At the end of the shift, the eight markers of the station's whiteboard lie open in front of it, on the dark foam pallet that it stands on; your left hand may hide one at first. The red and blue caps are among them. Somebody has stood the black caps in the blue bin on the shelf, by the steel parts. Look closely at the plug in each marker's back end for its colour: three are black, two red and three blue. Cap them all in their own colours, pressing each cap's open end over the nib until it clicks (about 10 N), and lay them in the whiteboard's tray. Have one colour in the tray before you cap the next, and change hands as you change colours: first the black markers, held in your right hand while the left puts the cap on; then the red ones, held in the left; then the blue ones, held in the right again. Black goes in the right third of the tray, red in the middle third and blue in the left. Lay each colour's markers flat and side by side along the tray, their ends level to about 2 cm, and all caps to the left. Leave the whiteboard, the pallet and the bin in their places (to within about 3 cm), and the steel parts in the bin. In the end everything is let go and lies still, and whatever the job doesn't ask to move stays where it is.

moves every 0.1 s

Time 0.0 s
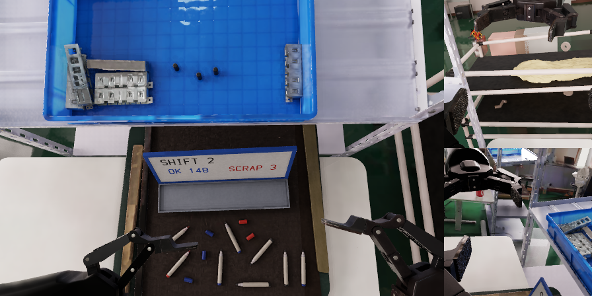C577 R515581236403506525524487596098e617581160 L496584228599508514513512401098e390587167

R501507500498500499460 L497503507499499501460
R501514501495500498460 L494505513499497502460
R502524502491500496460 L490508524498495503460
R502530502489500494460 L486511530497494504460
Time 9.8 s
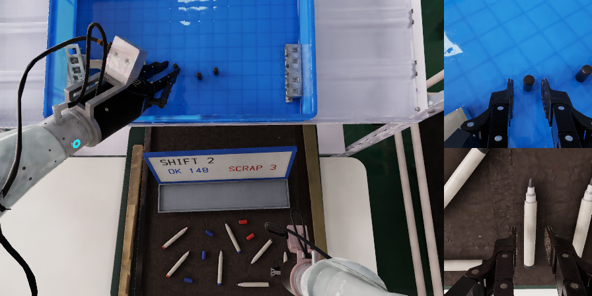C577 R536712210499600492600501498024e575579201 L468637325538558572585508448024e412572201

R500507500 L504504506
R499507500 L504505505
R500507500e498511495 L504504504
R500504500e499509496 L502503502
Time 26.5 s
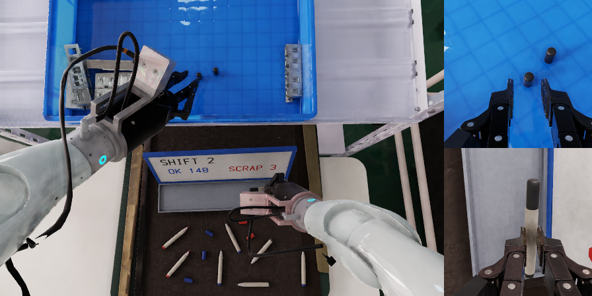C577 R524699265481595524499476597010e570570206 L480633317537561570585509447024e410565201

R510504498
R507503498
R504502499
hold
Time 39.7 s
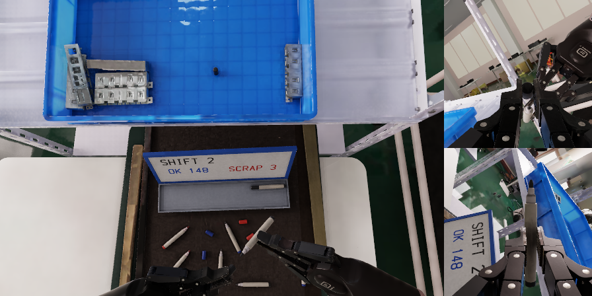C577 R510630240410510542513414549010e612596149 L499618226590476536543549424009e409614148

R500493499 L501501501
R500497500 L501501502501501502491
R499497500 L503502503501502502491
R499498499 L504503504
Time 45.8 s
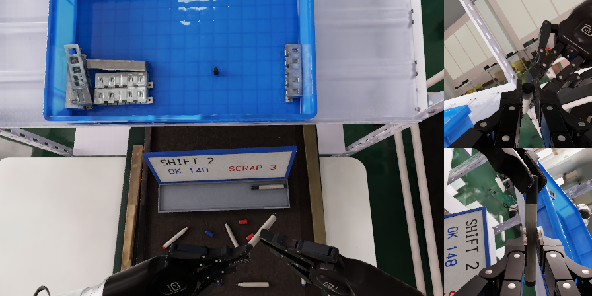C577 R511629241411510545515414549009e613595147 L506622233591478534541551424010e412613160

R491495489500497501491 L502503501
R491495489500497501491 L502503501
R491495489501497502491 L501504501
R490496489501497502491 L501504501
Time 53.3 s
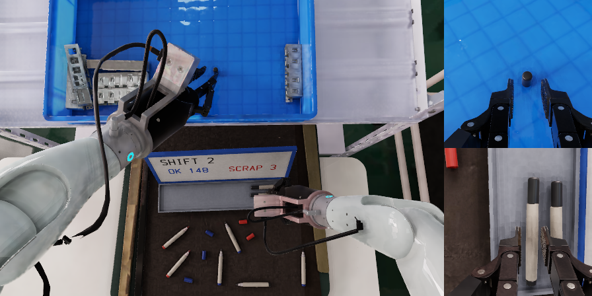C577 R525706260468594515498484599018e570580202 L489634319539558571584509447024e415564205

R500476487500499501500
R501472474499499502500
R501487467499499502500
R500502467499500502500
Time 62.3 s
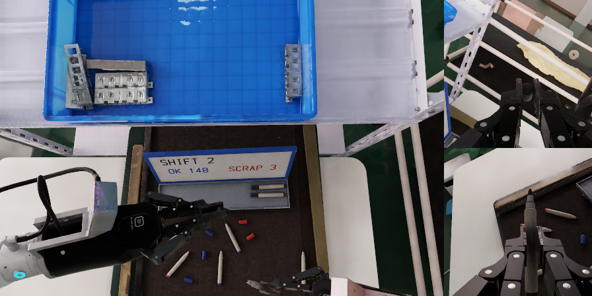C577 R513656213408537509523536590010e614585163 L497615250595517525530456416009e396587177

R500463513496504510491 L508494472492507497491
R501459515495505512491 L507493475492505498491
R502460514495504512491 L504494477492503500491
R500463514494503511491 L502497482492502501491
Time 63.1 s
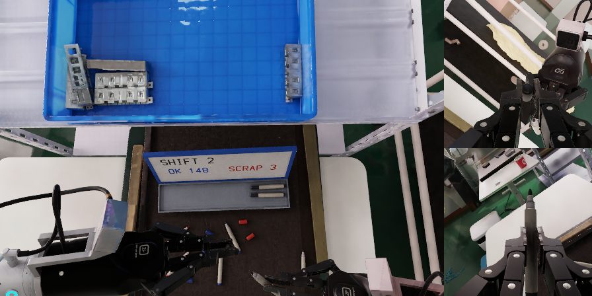C577 R512632220402512513518555581010e610588167 L500613236597520513523437426009e393584175

R493484511498501506491 L501501497495500501491
R496489508499501504491 L501501498497500501491
R496491507 L501502498494500501491
R497493506 L502503497491500501491
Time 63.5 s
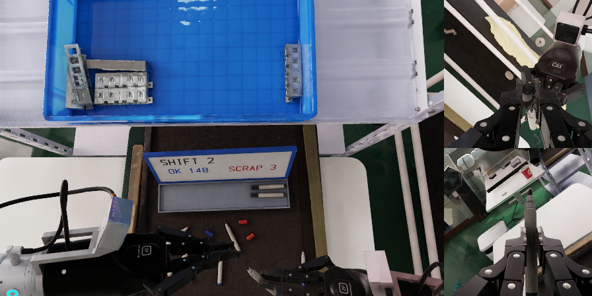C577 R510629222401508514516558580010e608589169 L501614235597522512524431432009e393583176

R499495506 L503503496491501502491
R500495505 L504503496491501502491
R501496504 L504502497494500501491
R501497504 L504502498
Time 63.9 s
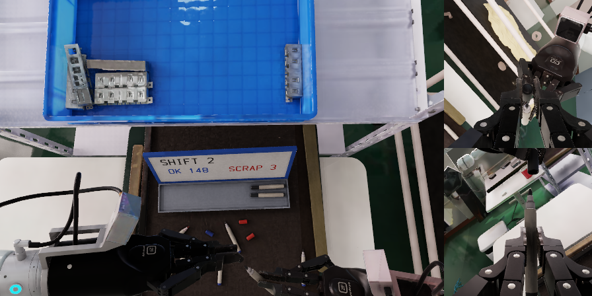C577 R510628222401508514516558580010e608589169 L502615234596525509525425439009e393582177

R500497504 L503503497
R500497504 L502503497
R500497503 L501502498
R500498502 L500501498
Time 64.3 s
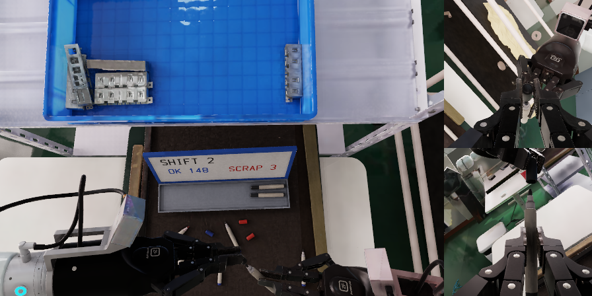C577 R510628223401508514516558580010e608589169 L503616233596525509525425439009e393582177

hold
Le499495502
Le499495502
L498499501
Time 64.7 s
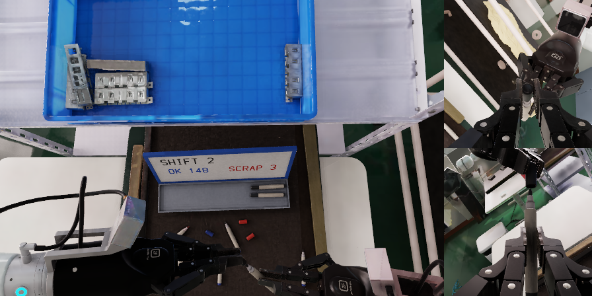C577 R510627223401508514516558580010e608589169 L503616233596525509525424440009e393581177

hold
hold
hold
hold
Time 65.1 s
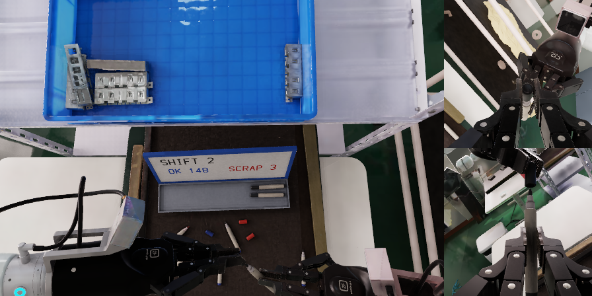C577 R510627223401508514516558580010e608589169 L503616233596525509525424440009e392581177

hold
hold
hold
L502501500500501501491
L503501500
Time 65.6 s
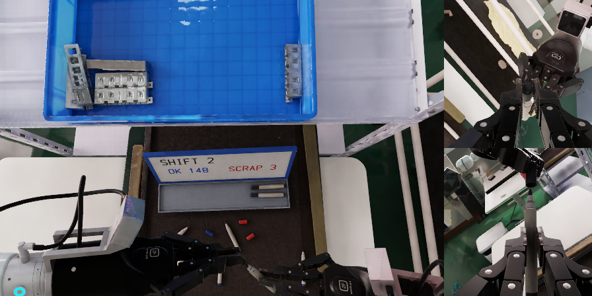C577 R510627223401508514516558580010e608589169 L503616233596526509526425439009e392581177

L504501498
L504503496
L504505495
L504505495
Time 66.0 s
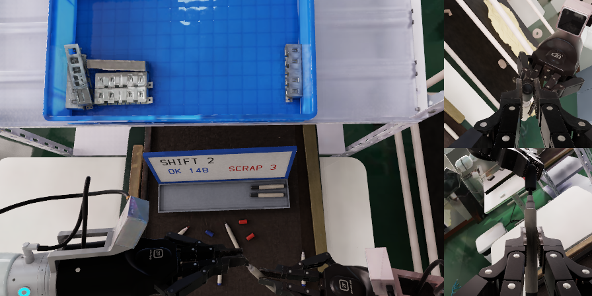C577 R510627224401508515517557580010e608589169 L504617232596526508526425439009e393581177

L505506494
L506507493
L505507493
R499499500 L505506494
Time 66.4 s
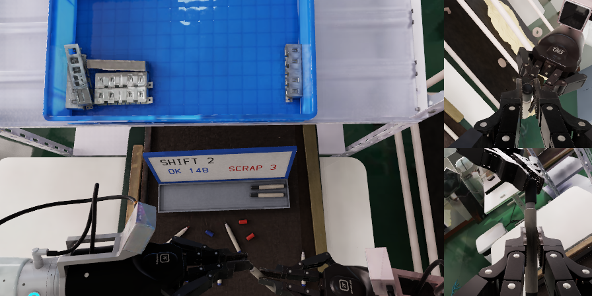C577 R510627224401508515517557580010e608589169 L506619230596526508526425439009e392582176

R497498502 L504506494
R496496504 L505506495
R495493504 L506506492
R495492502 L506505491
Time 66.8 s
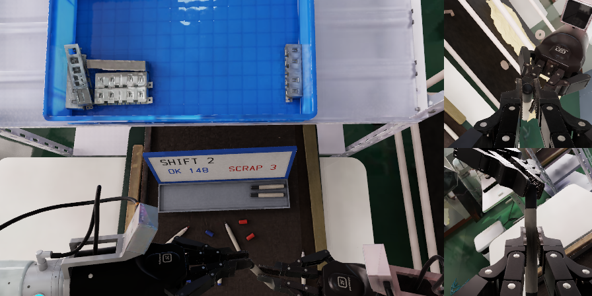C577 R510628225402510515518558580010e609588169 L506620231596526510527425439010e392583175

R496493501 L505504490
R496492501 L505503490
R496492501 L505503490
R496492501 L504503490
R496492501 L504503490
R496491501 L505503490
R496491501 L505503490
R496492501 L504503490
R496492501 L504503490
R496491501 L505503490
R496491501 L505503490
R496492501 L504503490
R496492501 L504503490
R499495498 L501499493499502500515
R502498495 L498495496499502500515
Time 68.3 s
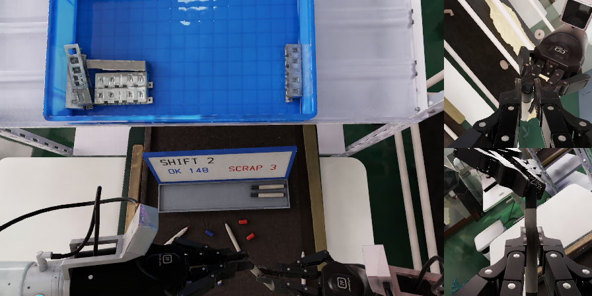C577 R509627224401509514517557580010e608589169 L506620230596526509526425440015e392583175

R506504493 L491494499499502500513
R511514491 L484493505
R510523498503501496491 L480506501500501504500
R508532506506501491491 L477519497500501507500
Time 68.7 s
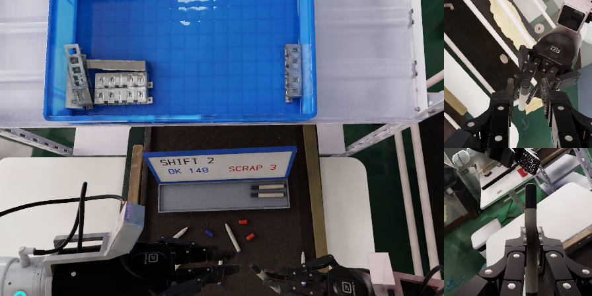C577 R512631222402509515518555582010e607590169 L501619230596528508526425440024e392581176

R507530508506501491491 L478523496500500508500
R506527511506500492491 L483526495500500508500
R504529514506500491491 L487532493500501508500
R503529516506500491491 L488536491499501509500
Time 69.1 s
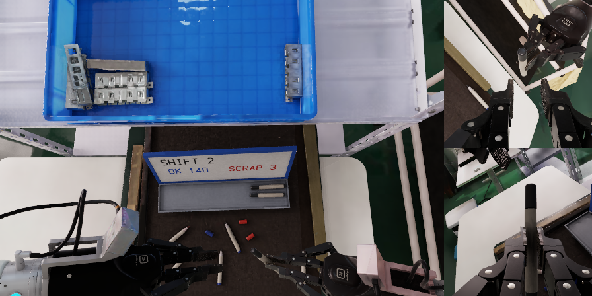C577 R515645227404522517525543587010e605590172 L494632228591540507536429439024e390579175

R502520510504501494491 L493524494499500506500
R502520510503501493491e499497504 L492523493499501506500
R504526511505500491491 L489530492499501507500
R506530516506500490491 L487536491499501509500
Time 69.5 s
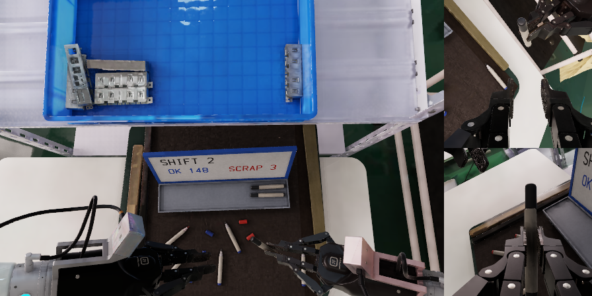C577 R516654232407531519530534589010e604590174 L489643226587549506542433439024e390579174

R503519511504500494491 L492523494499500506500
R503520510504500494491 L492523493499501506500
R504526513505500491491 L488530492500501507500
R505531515506499489491 L486535491500501508500
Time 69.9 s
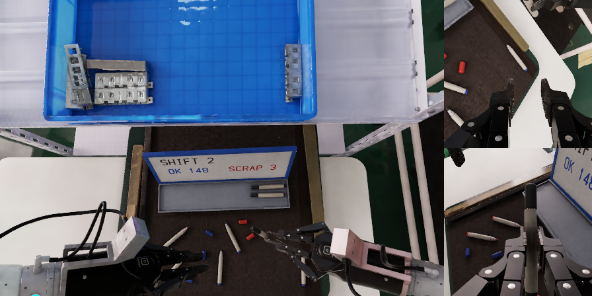C577 R518663237411540521532525591010e602590176 L485654224582557505548437439024e389579173

R503519510504499493491 L491523493499501505500
R504519510504500494491 L491523492499501506500
R505525512505499492491 L489530492499501508500
R505530514505499490491 L487534491499501509500
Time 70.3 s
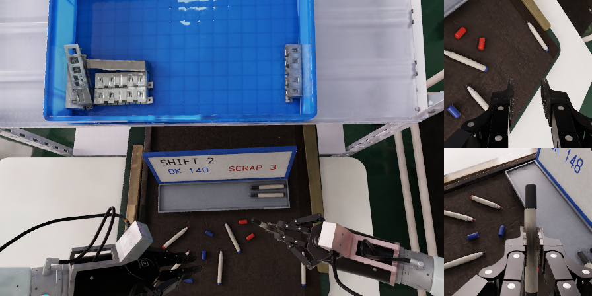C577 R519672241415548522533515593010e600590178 L480665222576565504554441439024e389579173

R503520510504499493491 L491523493499501505500
R503519510504499493491 L492522493500501505500
R505525512505499491491 L489529492499501507500
R505529514506498490491 L486534489499502509500
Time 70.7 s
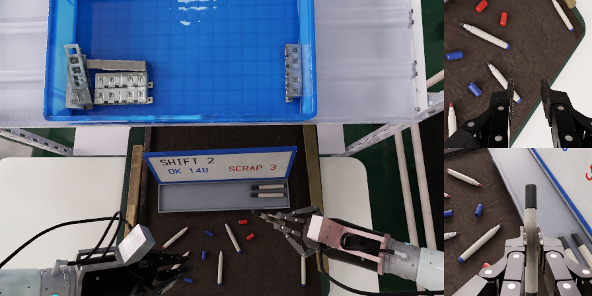C577 R521682246421556524533505594010e598591180 L475676219569572503558447439024e389580173

R503519509503499493491 L492522493499501506500
R503517509503498493491 L493522493499501506500
R504520510505496491491 L490529492499502508500
R505523511505497490491 L489531491499502508500
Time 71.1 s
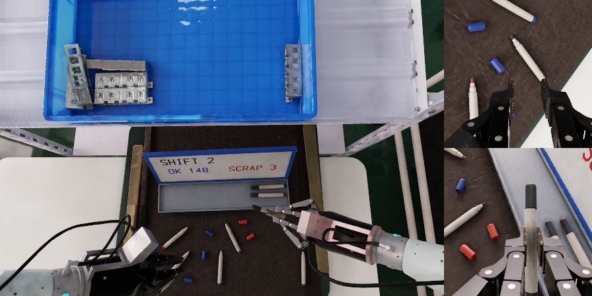C577 R522689250427563525529496596010e594591183 L469686217561579502563453439024e390581174

R504522510506495489491 L491527492499502509500
R504522510507492488491 L491528492499502512500
R502520509506490488491 L494523494500504513500
R502519507505491488491 L498517498500504512500
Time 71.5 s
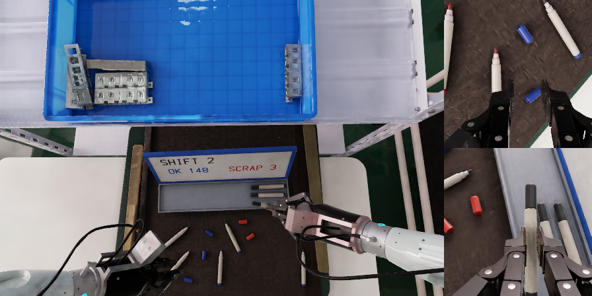C577 R524698253435573523517484597010e590590188 L463698214546589499570463439024e392581177

R501511504503494492491 L502507500500503507500
R501507502503494492491 L504505501500503507500
R502508503503492490491 L500509499498503510500
R501507503504491490491 L503508498497505511500
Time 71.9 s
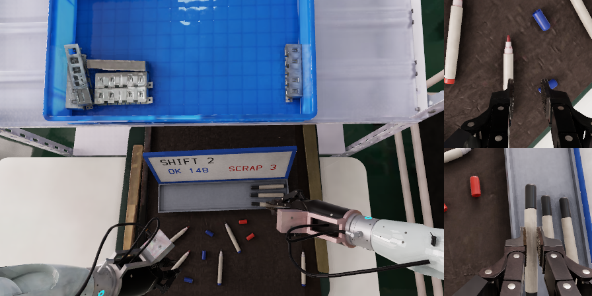C577 R524701254443580519504479598010e587587191 L462702213533594496573471438024e397580184

R501507503503494491491 L505505501497505512500
R502507502502496493491 L506504501498505513500
R501506502502497495491 L507503501499505513500
R501506502 L507503501499505513500
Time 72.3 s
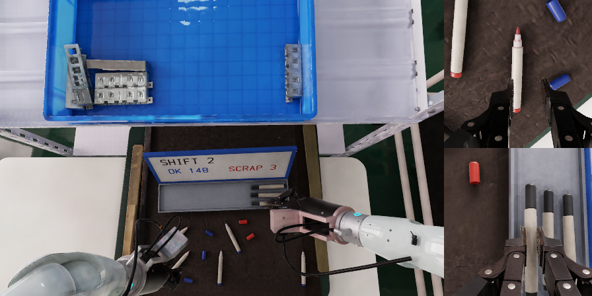C577 R524704255448584518497477597010e585585194 L461704213515599492576484437024e409581194

R501506502 L506504501500505513500
R501507502 L506505501501504513500e540509520
R500508499 L505505499501504513500e541510517
R499506499 L508505496500504508500
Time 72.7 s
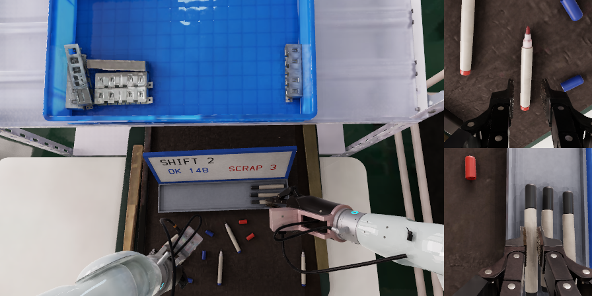C577 R524706256449584519496476597010e583586194 L461706214497600493575498434024e422583201

R500505499 L507504497500503504500
R500503499 L502503499
R500502499 L501502499
hold
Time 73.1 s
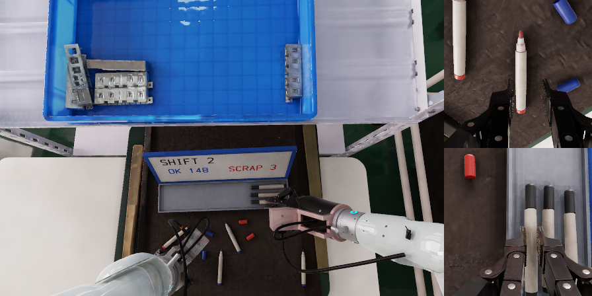C577 R524706256449584519497476597010e582587194 L462707213494600493575500433024e426584203

hold
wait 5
R500500499500500500514
R500500499500500500509
R501500500501500500507
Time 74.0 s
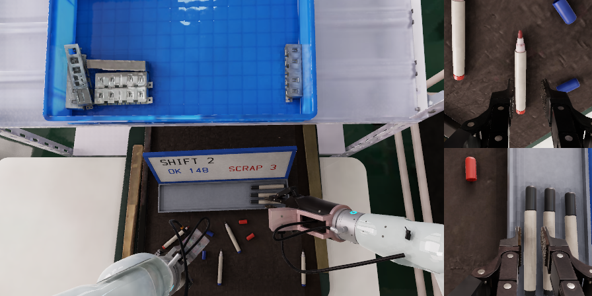C577 R524706256449584519497476597018e582587194 L462707213494600493574500433024e426584203

hold
R501494497
R500486496499500500500
R498479488500497499500
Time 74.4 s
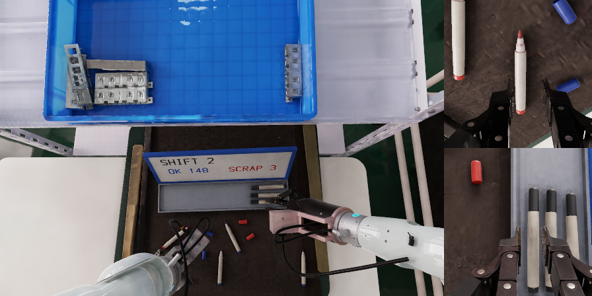C577 R524703254449584518497477597018e586584193 L462707213494600493574500433024e426584203

R495478479501495497500
R490492471502493496500
R488506472502492495500
R492508481501494497500
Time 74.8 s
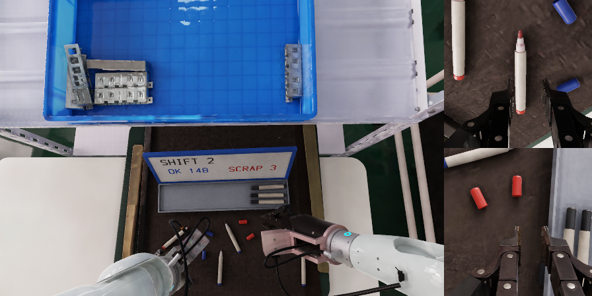C577 R520702243452587514488478597018e592578194 L462707213494600493574500433024e426584203

R492502486502494497500
R491501484502493496500
R489500480501490496500
R490499484501491496500
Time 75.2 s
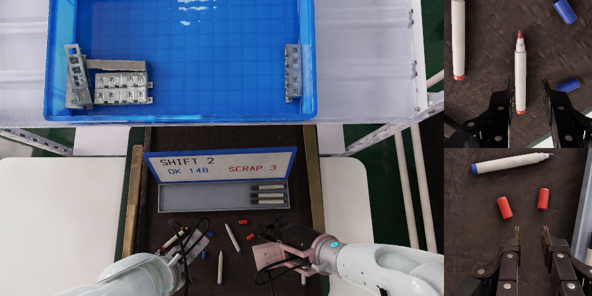C577 R518704236456589510477478595018e590575196 L462707213494600493574500433024e426584203

R494498491501495498500
R494498493501494498500
R496498494500493496500
R494499493500491496500
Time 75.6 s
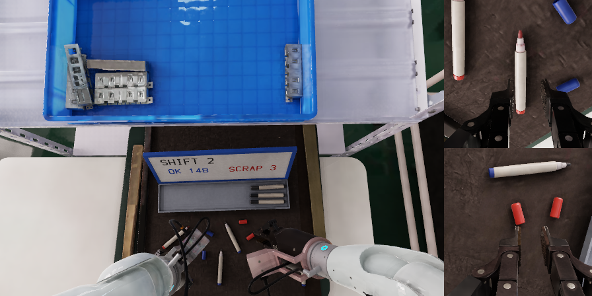C577 R516704233460592507468479592018e586573199 L462707213494600493574500433024e426584203

R495500495500491496500e488501505
R497502496500491496500
R495503496499491497500
R496505495499492497500
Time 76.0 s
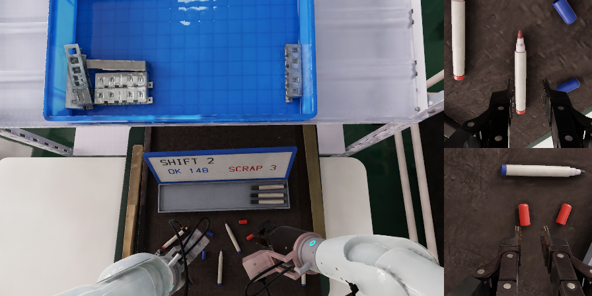C577 R516705232465594501455482587018e580574201 L462707213494600493574500433024e426584203

R495504496499492497500
R495505497499491497500
R496505498498492497500
R495504497499495498500
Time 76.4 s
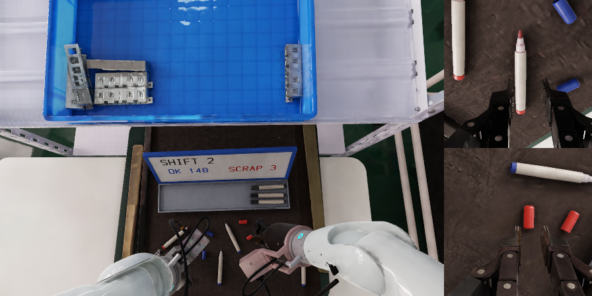C577 R515707232470595496445486582018e573575203 L462707213494600493574500433024e426584203

R495502497
R498501497
R499501499
R498500499
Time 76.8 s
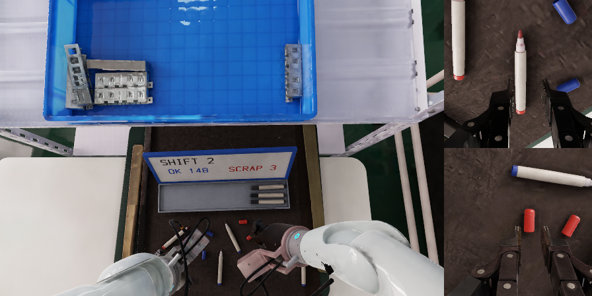C577 R515708232471596496444486581018e572576204 L462707213494600493574500433024e426584203

R498500499
R497499498
hold
hold
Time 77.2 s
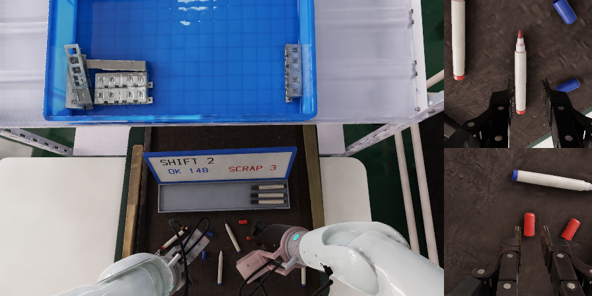C577 R514708231470595496444486581018e572576203 L462707213494600493574500433024e426584203

hold
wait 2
R499504500500501500506
R498508501500503500506
R496515499 L496503500
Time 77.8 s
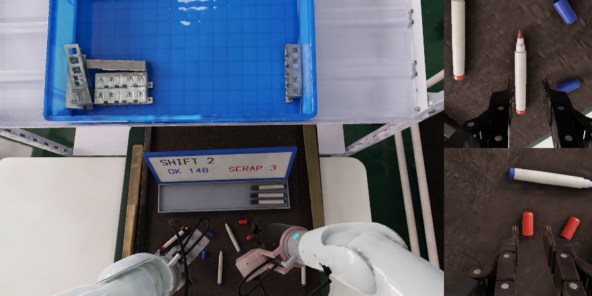C577 R514709232470595497445486582022e571576203 L462707213494600493574500433024e426584203

R495518497 L494505501
R494515497 L493506501
R495508498 L495508500
R496504499 L497509499
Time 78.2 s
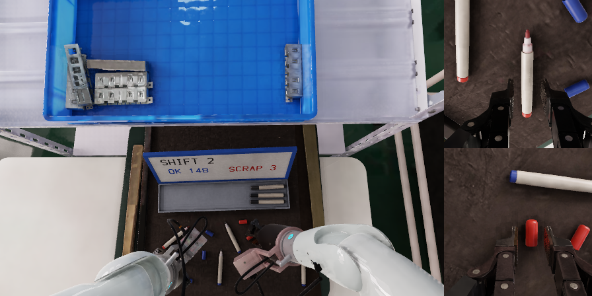C577 R513714231471596497446486583023e568581202 L460710213494600493574500433024e425585202

R497502499 L498509498
R497502499 L499508499
R498502499 L500508499
R498502498 L501508499
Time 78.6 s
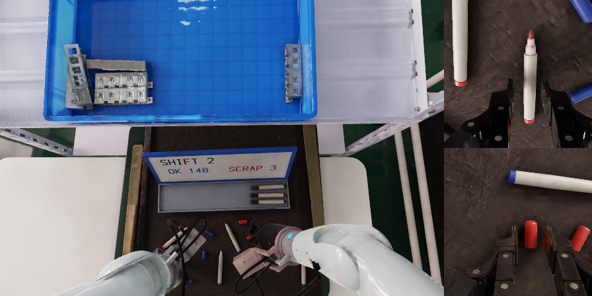C577 R512715232471596497446486583023e568582202 L459713213494600493574500433024e425587201

R498502498 L501508499
R498501499e499507497 L501505500
R498501498e500507497
R499501497
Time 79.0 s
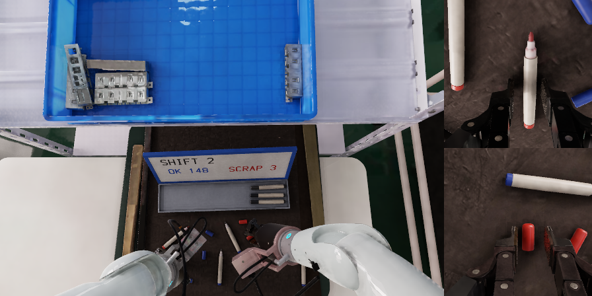C577 R512715232470595497446485583024e568583201 L459714213494600493574500433024e426588201

R501501498
R501501498
R500501498
R500501498
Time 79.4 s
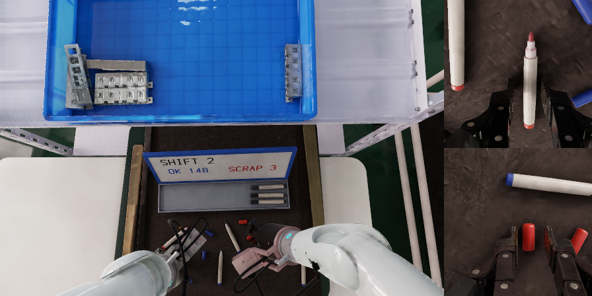C577 R512715232470595497446486583024e568583201 L459714213494600493574500433024e426588201

hold
hold
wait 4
R502495499
R504489499
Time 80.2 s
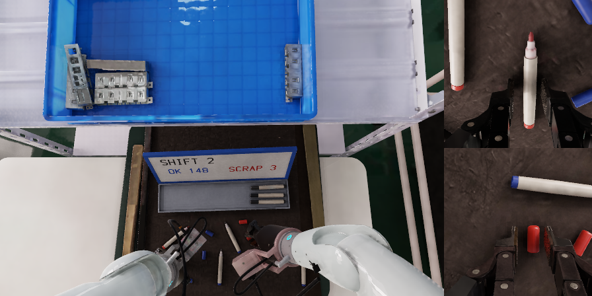C577 R512715230470595496446487583024e569582201 L459714213494600493574500433024e426588201

R507482503501500498500
R508478507503501497500
R505483507504500496500
R502490507505499495500
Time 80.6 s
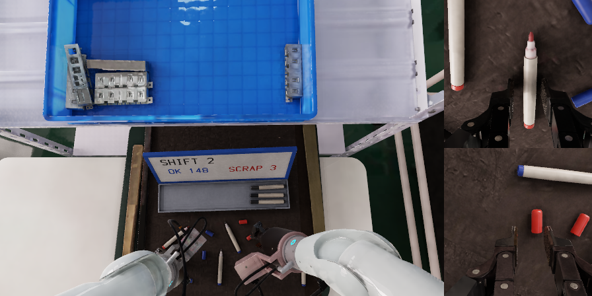C577 R516709230476597499447488584024e572576203 L459714213494600493574500433024e426588201

R498495506504499497500
R496498505503498499500e500503499
R498499505e502505498
R498499502
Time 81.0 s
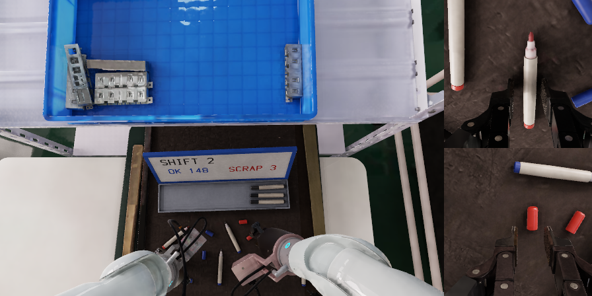C577 R515708231478598501445487582024e571575204 L459714213494600493574500433024e426588201

R499498502
R498498502
R498498502
R498498503
